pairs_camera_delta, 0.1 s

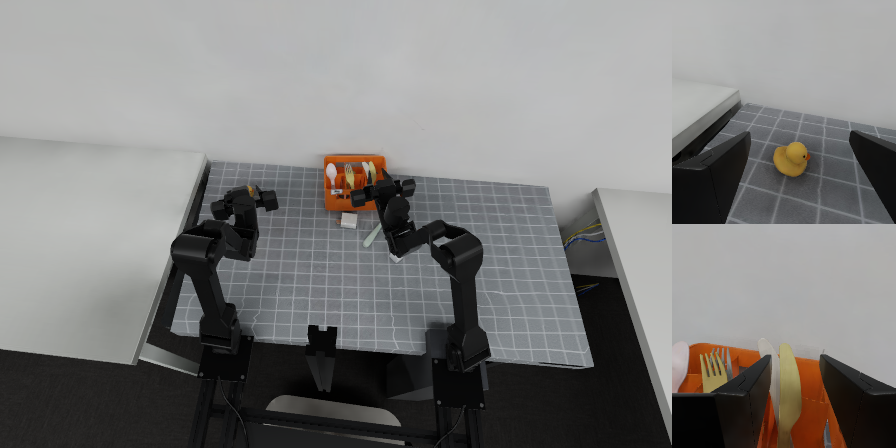R 121 -152 1046, -19 -88 43, 98 -20 3, 36. L -281 -100 1071, -25 -69 68, 97 -21 14, 75. Camera 1009, 2 -48 -88

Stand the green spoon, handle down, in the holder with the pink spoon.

R: position x=+2 y=-17 z=-31 rotation rx=-0.5 ry=+0.0 rz=+0.0 grip=-1 | L: position x=+0 y=+0 z=+0 rotation rx=+0.1 ry=+0.0 rz=+0.0 grip=-1
